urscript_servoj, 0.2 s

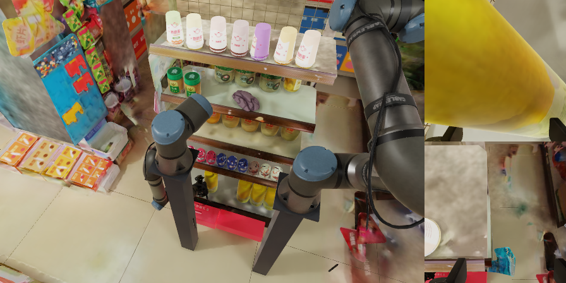R joints -73 -54 -111 -79 82 14, 372 -313 1273, 48 -2 -88, 1 -100 3, 88. L joints -18 -242 -27 -174 -37 316, 363 257 80, 77 -21 -60, -62 -46 -63, 88. Camera -538 -90 1732, 60 20 -77, 31 -95 0
servoj([-1.2738, -0.9372, -1.9443, -1.3755, 1.4352, 0.2466]) # right
rq_move(0) # right
servoj([-0.3171, -4.2301, -0.4695, -3.0409, -0.6537, 5.5097]) # left
rq_move(0) # left

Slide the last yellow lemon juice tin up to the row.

servoj([-0.4273, -4.2282, -0.4758, -2.9989, -0.6507, 5.4306]) # left
